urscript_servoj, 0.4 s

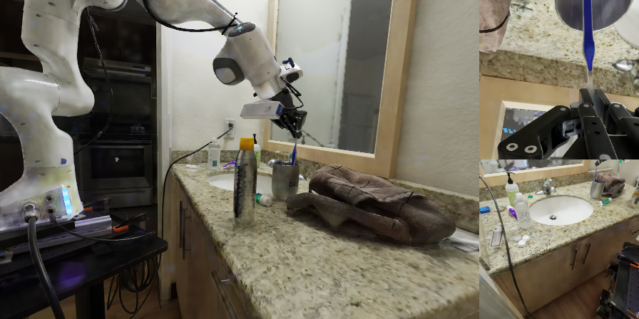R joints -72 15 24 -117 58 158 -86, 491 -513 202, 68 -18 -71, 26 97 0, 11. Camera -213 -811 219, 80 58 -14, 59 -80 4
servoj([-1.2520, 0.2565, 0.4242, -2.0347, 1.0056, 2.7574, -1.5061])
rq_move(222)

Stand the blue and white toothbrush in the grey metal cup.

servoj([-1.2484, 0.2560, 0.4183, -2.0338, 1.0074, 2.7536, -1.5091])
rq_move(244)
